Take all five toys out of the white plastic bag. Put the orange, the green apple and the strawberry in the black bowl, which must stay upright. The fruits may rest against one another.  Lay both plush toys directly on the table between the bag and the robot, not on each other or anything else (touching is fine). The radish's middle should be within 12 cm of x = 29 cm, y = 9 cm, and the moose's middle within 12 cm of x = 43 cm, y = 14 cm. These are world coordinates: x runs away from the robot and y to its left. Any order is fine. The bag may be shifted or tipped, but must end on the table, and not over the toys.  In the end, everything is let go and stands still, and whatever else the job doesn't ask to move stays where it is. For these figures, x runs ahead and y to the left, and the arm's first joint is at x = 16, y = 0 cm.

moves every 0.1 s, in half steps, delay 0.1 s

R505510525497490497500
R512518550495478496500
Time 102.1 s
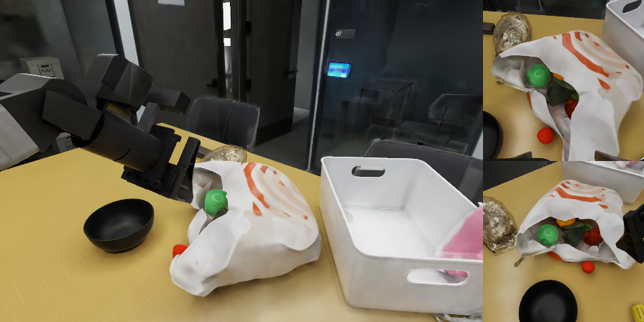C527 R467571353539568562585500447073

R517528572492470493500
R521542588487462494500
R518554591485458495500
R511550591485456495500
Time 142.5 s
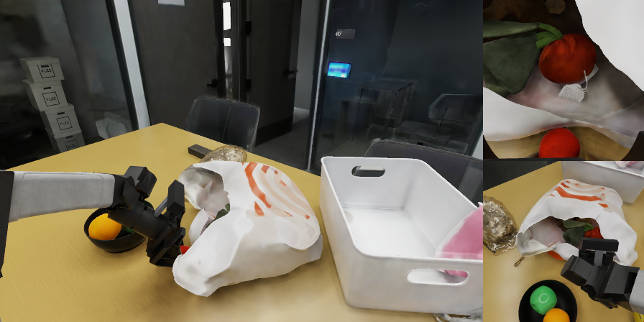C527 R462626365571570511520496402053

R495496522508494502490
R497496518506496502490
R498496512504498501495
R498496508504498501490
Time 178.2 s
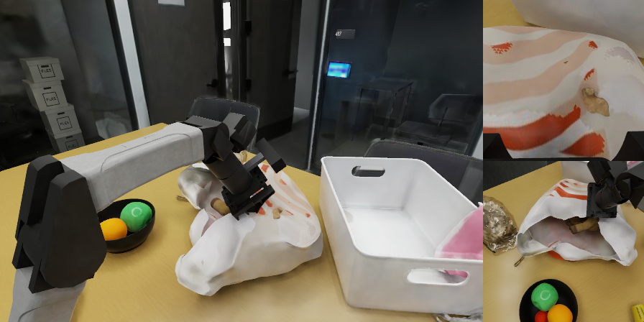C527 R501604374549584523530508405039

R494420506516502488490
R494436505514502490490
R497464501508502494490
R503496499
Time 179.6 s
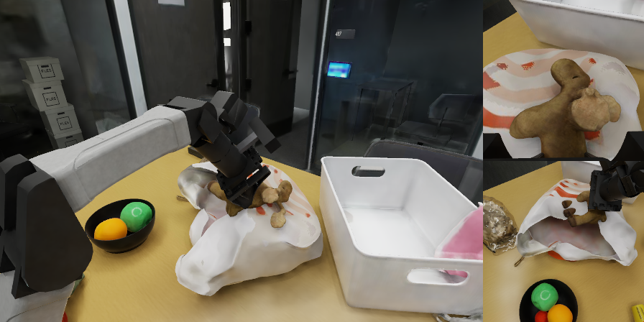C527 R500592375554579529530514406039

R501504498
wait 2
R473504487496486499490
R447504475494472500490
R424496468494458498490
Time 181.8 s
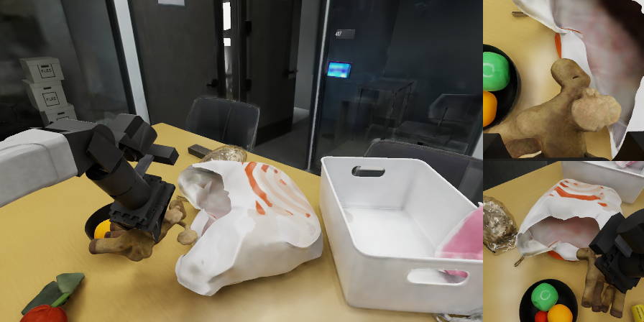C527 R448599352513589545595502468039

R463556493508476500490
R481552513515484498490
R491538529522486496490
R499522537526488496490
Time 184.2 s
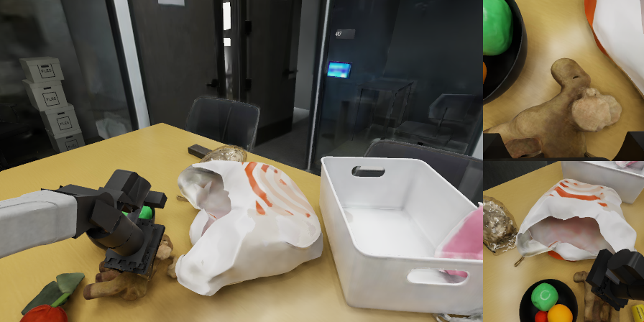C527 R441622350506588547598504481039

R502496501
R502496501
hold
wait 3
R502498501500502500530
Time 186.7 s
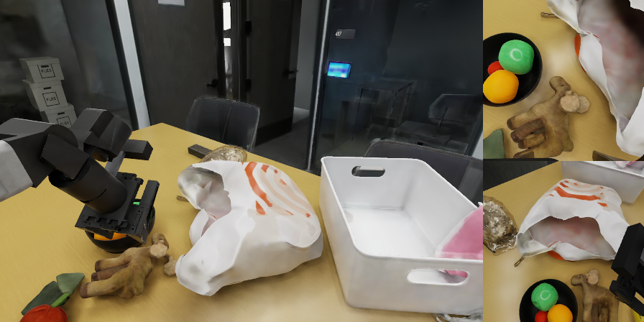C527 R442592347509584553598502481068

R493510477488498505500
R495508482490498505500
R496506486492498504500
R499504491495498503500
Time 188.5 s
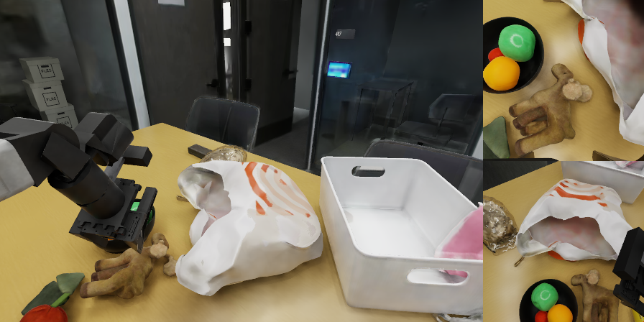C527 R441593343506588548598504482068

hold
hold
hold
hold
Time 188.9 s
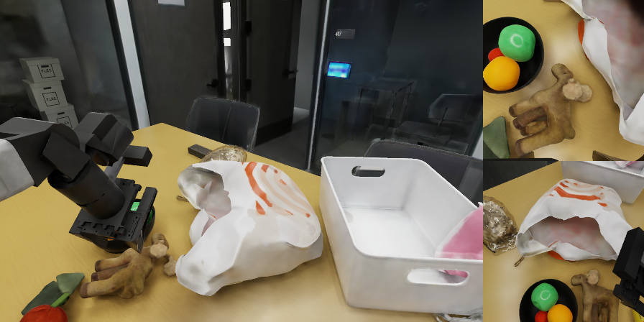C527 R441593343506588548598504482068

hold
hold
hold
hold
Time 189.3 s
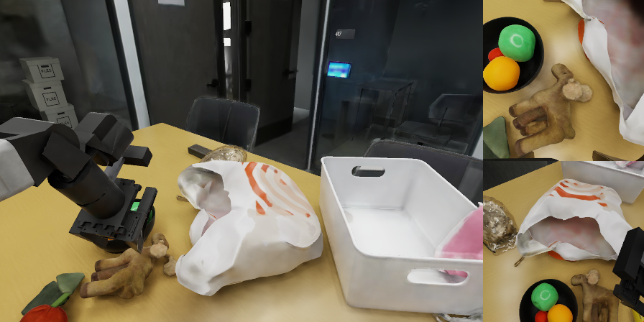C527 R441593343506588548598504482068

done
